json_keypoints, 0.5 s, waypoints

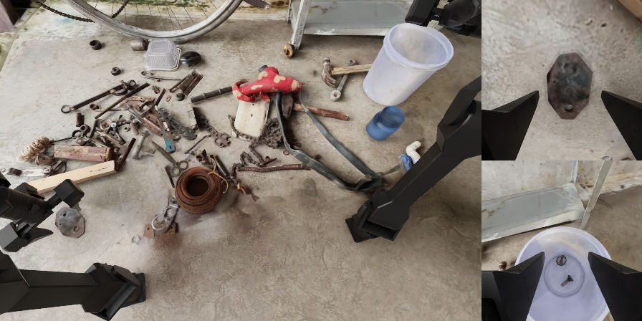R 437 -617 260, 58 -42 -70, -57 -82 1, 56. L 212 473 29, -2 -1 -100, 58 -82 0, 81. Camera -11 38 653, 41 -11 -91, -24 -97 0
{"right": {"points": [366.8, -566.8, 343.2, 458.8, -585.3, 259.1, 415.2, -647.9, 259.9]}, "left": {"points": [214.9, 474.7, 149.0, 241.3, 432.0, 28.8, 183.0, 514.7, 29.2]}}

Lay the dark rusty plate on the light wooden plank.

{"right": {"points": [366.8, -566.9, 342.9, 458.8, -585.5, 258.9, 415.2, -648.1, 259.6]}, "left": {"points": [214.3, 474.7, 129.5, 240.7, 431.5, 9.3, 182.1, 515.1, 9.7]}}
